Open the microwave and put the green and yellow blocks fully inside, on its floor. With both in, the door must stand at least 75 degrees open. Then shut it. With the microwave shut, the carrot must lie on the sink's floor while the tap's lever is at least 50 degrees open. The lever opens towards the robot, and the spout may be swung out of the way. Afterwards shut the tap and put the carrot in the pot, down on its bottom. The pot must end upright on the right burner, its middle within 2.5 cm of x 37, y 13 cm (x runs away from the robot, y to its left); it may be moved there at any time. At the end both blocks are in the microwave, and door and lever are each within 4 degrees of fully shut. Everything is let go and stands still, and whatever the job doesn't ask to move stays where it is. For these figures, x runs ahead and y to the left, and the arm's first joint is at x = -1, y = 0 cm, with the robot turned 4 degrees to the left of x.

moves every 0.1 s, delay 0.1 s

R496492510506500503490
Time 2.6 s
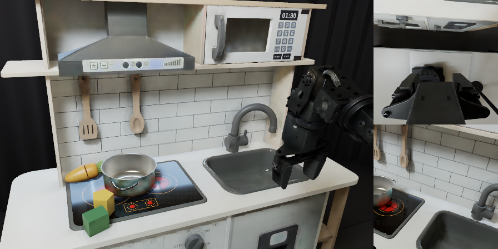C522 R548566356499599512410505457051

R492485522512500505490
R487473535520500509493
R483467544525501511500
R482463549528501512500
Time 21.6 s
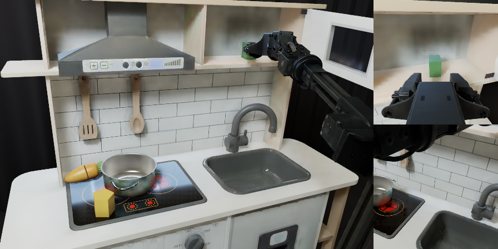C522 R545526432490512599401501489046

R456516467481501491500
R445523468478500489500
R441528468476500489500
R440530467476506498500
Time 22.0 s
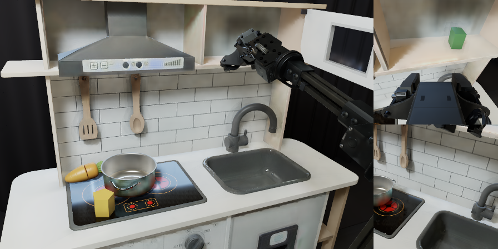C522 R528535417499543590401513493050

R441534467477512505500
R442539467477515509500
R444541466477517511500
R447542467477519511500
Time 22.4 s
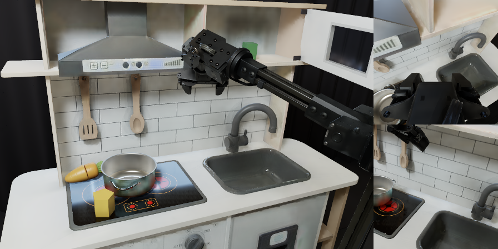C522 R511546406510567574401501512050

R448542466476520511500
R449542466476520511500
R450542466477520511500
R451542466477520510500
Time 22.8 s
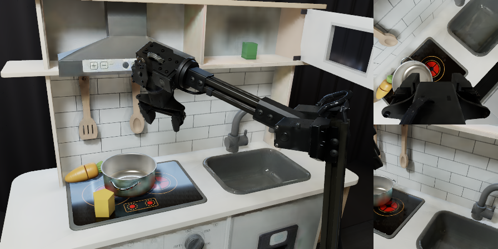C522 R491561393512589545410490543050

R452541466476520510500
R455538468478519510500
R458536470480518509500
R470527477485513506500
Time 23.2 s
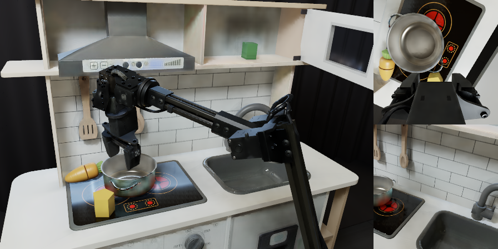C522 R473576381503599513429493570050

R479520483489508504500
R489510491495504502500
R496503496
R499500497
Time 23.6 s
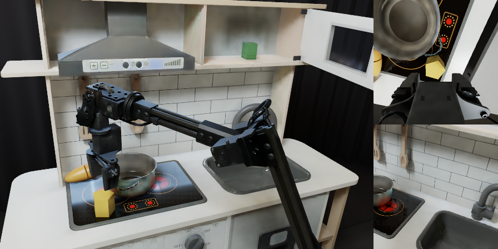C522 R466582376500600500437500578050

R499500497
R499501498
R499501497
R500501498
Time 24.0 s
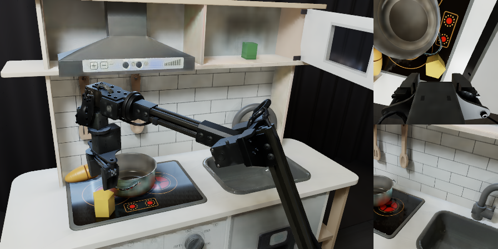C522 R466582375499600500437499578050

hold
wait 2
R501509499
R501518499
R501524498
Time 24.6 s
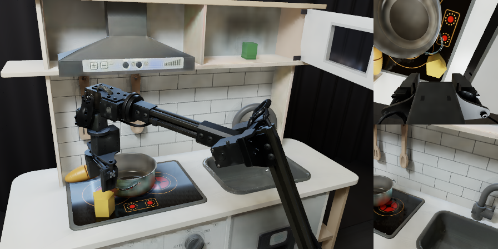C522 R465584375499600501437499578050

R501525499
R501523499499500499500
R501520499
R501511500499500500477
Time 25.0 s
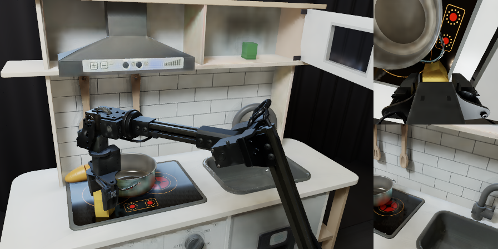C522 R465594375499600500437499578050

R501503500500500500477
R500500500500500500486
R500500500500500500489
R501501501500500500489
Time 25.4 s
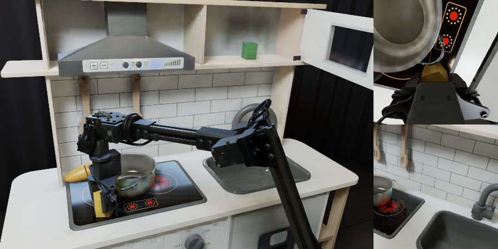C522 R465595375499600500437500578038

R501501501500500500489
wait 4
R500486500
R500471500
R510462500506497498490
R519459500512493497490
R531452497518488494490
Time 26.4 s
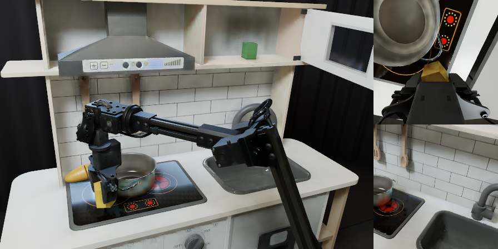C522 R467587375501600503436498577038

R539445495522484493490
R542443493524483492490
R542442494524483492490
R542443498525482493490
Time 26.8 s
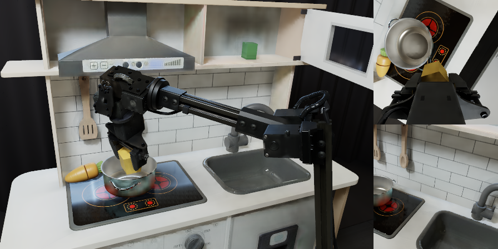C522 R483565375508592539419483556038

R544445504526482493490
R547448514526483493490
R549451522526484493490
R548457531526486494490
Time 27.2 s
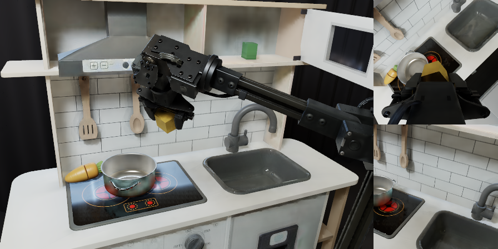C522 R498549379505575566406481529038

R549461538526487495490
R548468544525488494490
R548472547524490495490
R549475550523492495490
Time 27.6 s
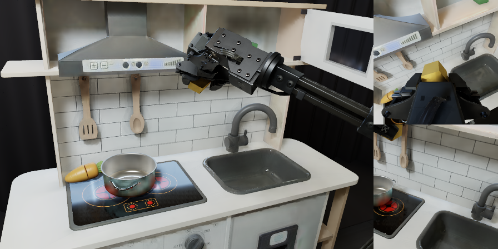C522 R512535395489547588401484496038

R550478551522493495490
R546482548520495495490
R541486544517497495490
R529491542512498496490
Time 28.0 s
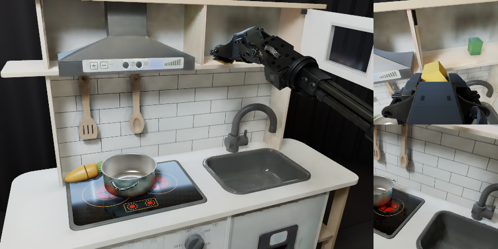C522 R525526412474518595403495474038

R521496542508500498490
R508498545504501499490
R499500549
R493505543
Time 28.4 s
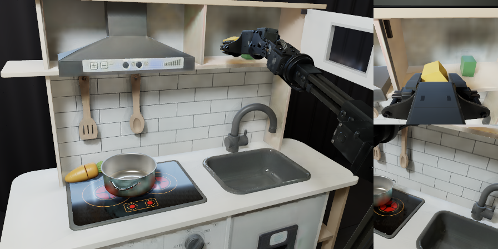C522 R530524428471510595404499471038

R492509536499500498490
R494509525
R495510518
R498506509
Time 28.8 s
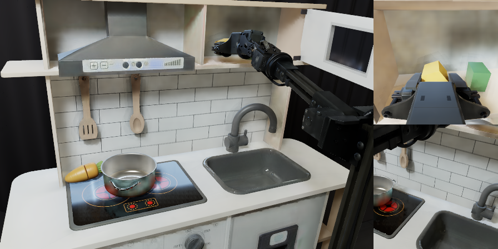C522 R527528441472511595404499471038

R501500503
R501497501
R501497501
R500498501
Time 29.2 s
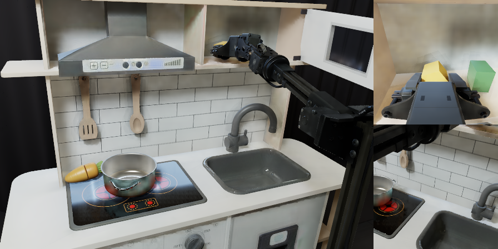C522 R526529442472511595404500472038

R501498500
R501498500
R500498500
hold
hold
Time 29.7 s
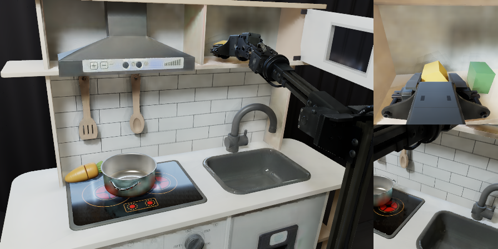C522 R526529442472511595404500472038

hold
R500500500500500500514
R500500500500500500513
R500500500500500500510
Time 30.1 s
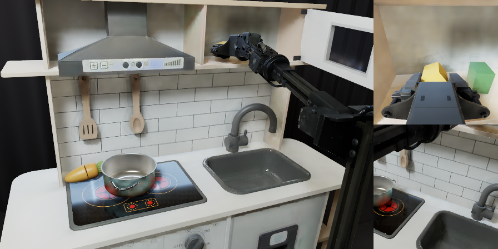C522 R526528442472511595404500472044

hold
hold
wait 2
R505497487
R510494475
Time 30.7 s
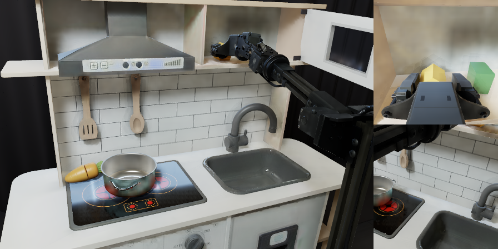C522 R526529442472511595404501471050

R513493460
R517488451501501502500
R520493458502501502500
R521498467504500502500
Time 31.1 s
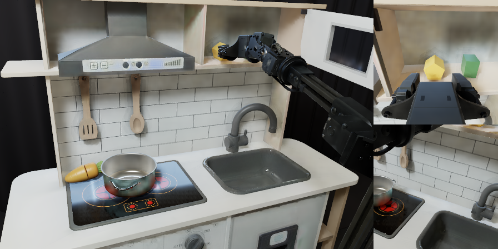C522 R530527429471510595404501471050

R523509478505500503500
R525512484507500504500
R528516487507500504500
R529519487507499504500
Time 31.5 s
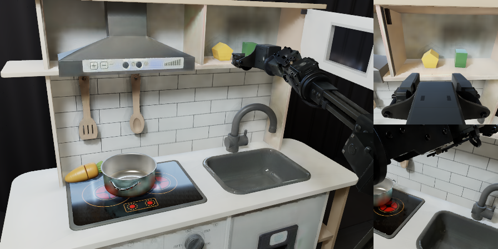C522 R537530421468501595405501468050

R539527485510497505500
R547532484512496506500
R559530487511497507500
R565525491509497506500
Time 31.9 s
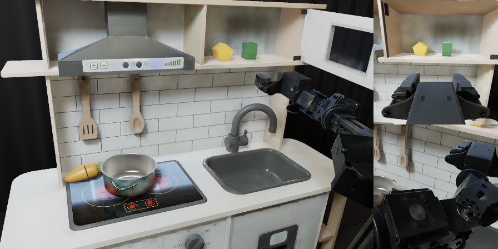C522 R553539413458480589409503458050

R572518498506496505500
R574513502504495504500
R575509504503494504500
R574509503503493504500
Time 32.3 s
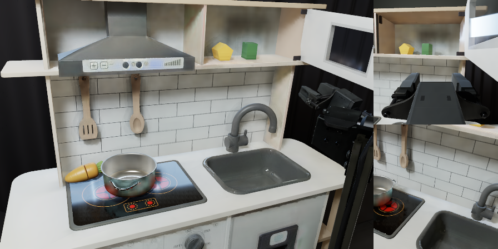C522 R575543413452471583413503451050

R570509503503493505500
R567510502502493505500
R552506501502494504500
R539502500501495504500
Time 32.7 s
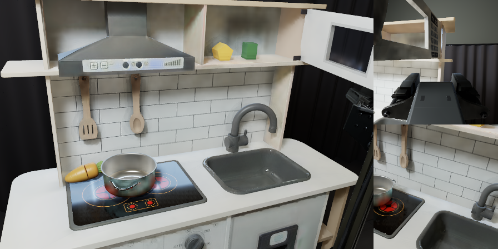C522 R600544415445464576418503443050

R524485499501497503500
R516473498
R508469496
R502468494501500500500
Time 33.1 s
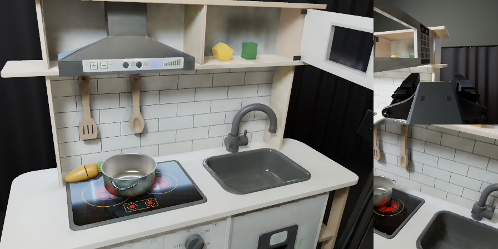C522 R608537416442463572421502438050

R493480491500502500500
R484490487501503500500
R469493483501503500500
R460495481501503500500
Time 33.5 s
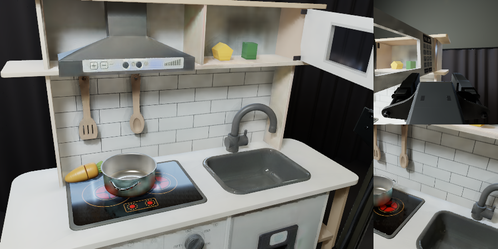C522 R605532413444463574420501440050

R449494481501505500500
R443493483501507499500
R433492489502507499500
R428491494502507499500
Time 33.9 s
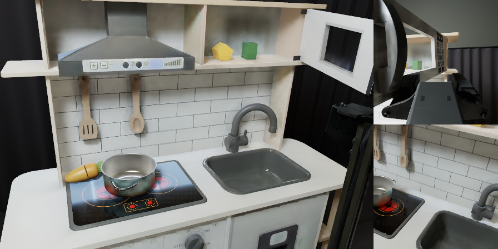C522 R586532406457463582412499453050

R424492503501506499500
R425492510502505499500
R426492520494500496500
R428493527485496494500
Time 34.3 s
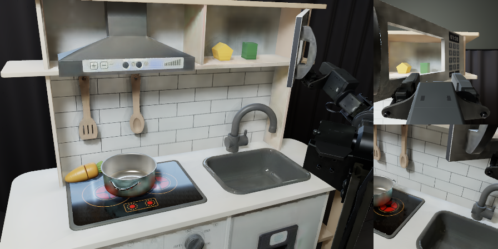C522 R562531412469468589406499467050

R437494535484496493500
R443495539484496494500
R458499536486496496500
R469502530489496497500
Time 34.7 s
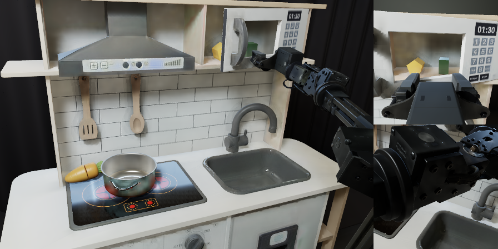C522 R545527424466488593406501466050

R481503522493498498500
R486502516495499498500
R491503508496499500500
R494502503
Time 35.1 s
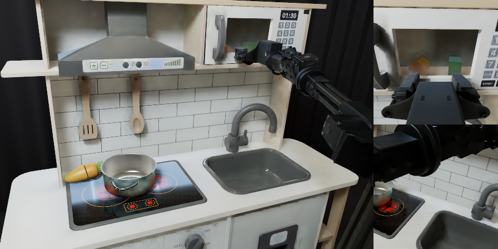C522 R538527432465499594406501465050

R496502500
R496502501
R496503501
R496502500
R496502500
R496502501
R502502489
R508501476500500501500
R508506471497500500483
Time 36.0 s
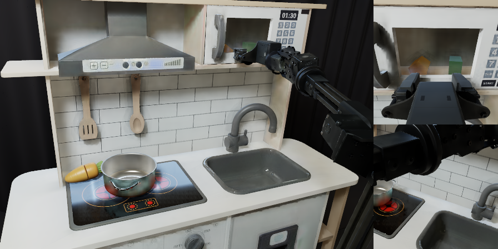C522 R538529431465500594406501465050

R506507471495501498483
R498520475487501496490
R491530477482501495500
R489539477478502494500
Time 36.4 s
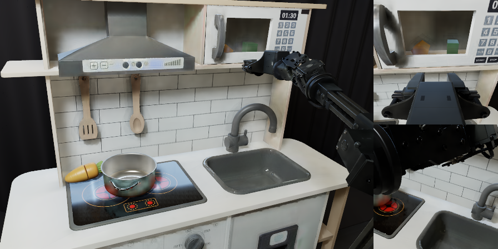C522 R541535422470513594405500469034

R485544474475501493500
R481546474472502492500
R477547475470503492500
R465544477471503493500
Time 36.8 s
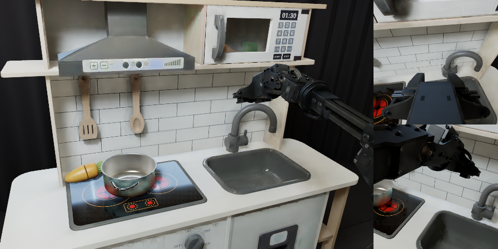C522 R537552412478549584403499476034

R456542479472504495500
R444537482473503495500
R438533485474504496500
R434531486475504496500
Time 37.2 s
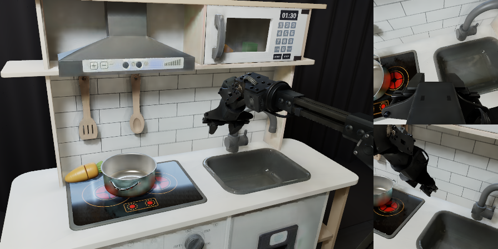C522 R521567404488578561401496486034

R434532486474504496500
R439530486475504496500
R445528486477505496500
R460522490483504497500
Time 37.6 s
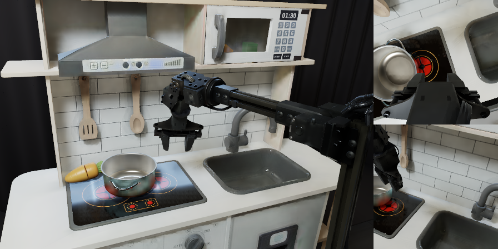C522 R495577400496595531400497495034

R472516492489502497500
R488509495494502498500
R496505496497501499500
R499502496
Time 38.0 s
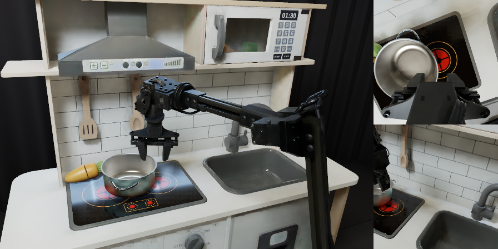C522 R488581399498597523400499497034

R500501497
R500501497
R500501497
R500501497
R500501498
R500501498
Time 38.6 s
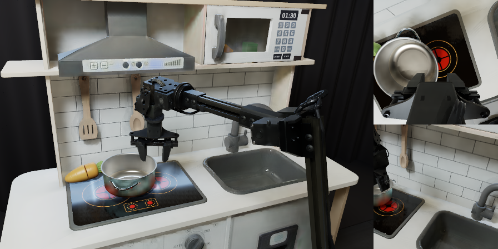C522 R488581398498598522400499497034

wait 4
R502512503499501500500
R505525507498502499500
R505529509
R503528509
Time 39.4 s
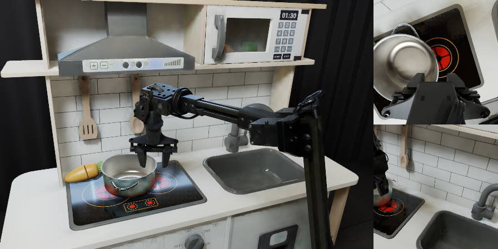C522 R488586398500598520400500497034

R503516508501501501466
R503505505501501501466
R502501504501501501480
R503500504501501500494
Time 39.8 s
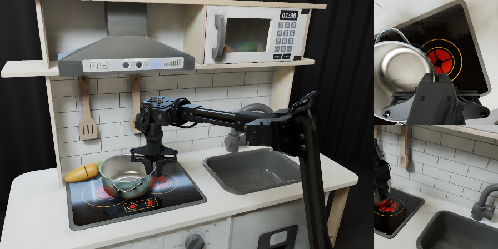C522 R488591399499598519400499499007

R503500504501500500494
R502501504501500500494
R502501504
R501500503
R501501502
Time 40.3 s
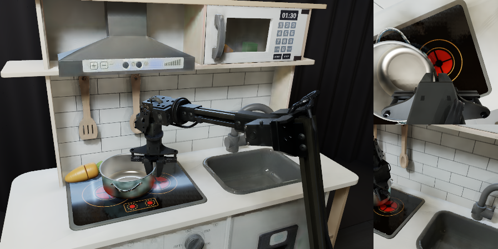C522 R488591399499598519400499499007

hold
hold
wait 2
R501489500
R502477501500500501494
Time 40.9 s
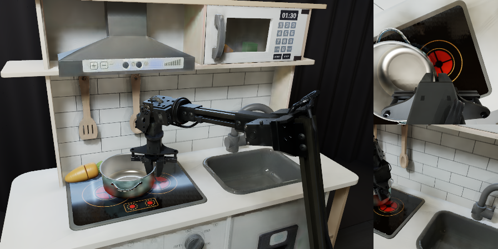C522 R488591400498598520400499499007

R513481503
R522487505
R531491506
R536491508
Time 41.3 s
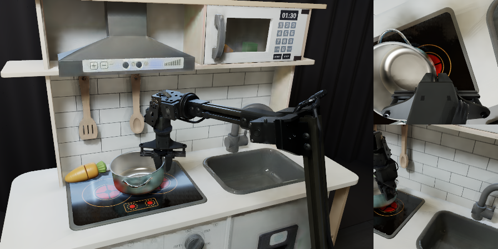C522 R495589402501598518400501498006

R528496507
R517501505503501502494
R505507501
R500511499
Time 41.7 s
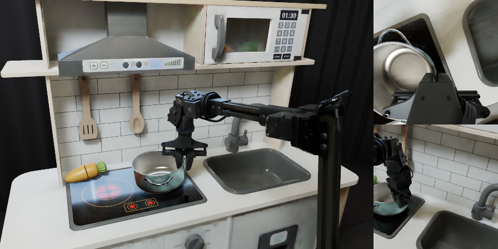C522 R504589404500598519400500499006

R500508499
R500502499
R499502498
R499502498
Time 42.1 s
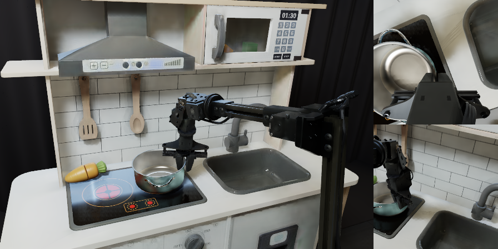C522 R504590405498598522400498499006

R499502498
R499502498
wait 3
R500501499499500499522
R500500499499500499522
R499499500499500500517
R498496501
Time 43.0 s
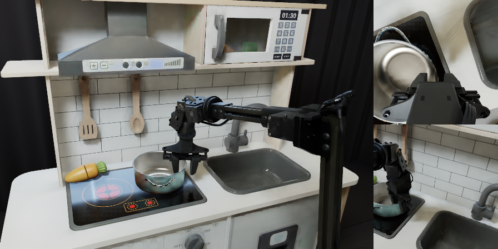C522 R505592404499598520400499499027

R499496501
R500497500
hold
R499485500
R499470500501500501500
R490469497501502502500
